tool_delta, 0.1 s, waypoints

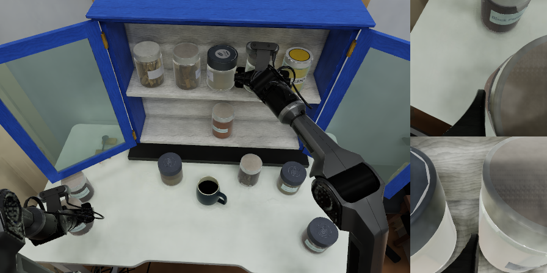R 161 526 631, 13 59 80, 99 -2 -15, 89. L -390 807 331, -19 85 48, 93 0 37, 80. Camera 965, 0 79 62, 100 0 0

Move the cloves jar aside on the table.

R472499445504505502499 L499500500500501500488
